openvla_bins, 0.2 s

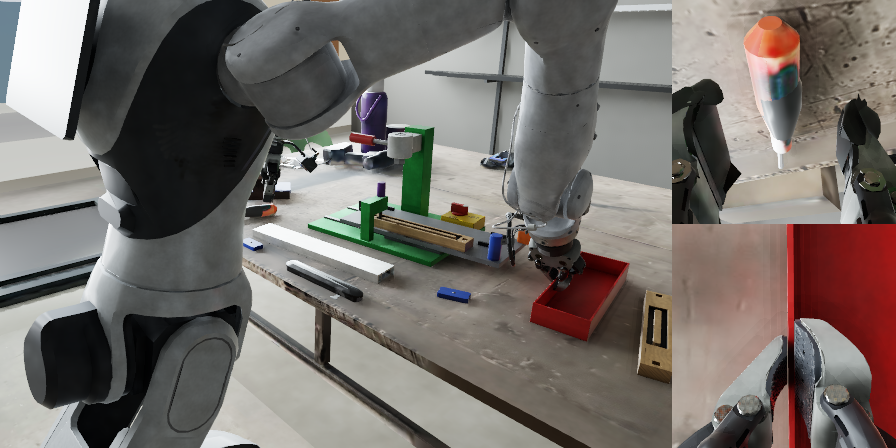R 400 99 897, 37 60 71, 77 23 -60, 3. L -180 -74 1274, -17 94 30, 32 34 -89, 54. Camera 445, 0 -93 -36

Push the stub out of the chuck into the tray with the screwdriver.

127 116 122 127 127 129 0 121 134 128 128 125 127 118
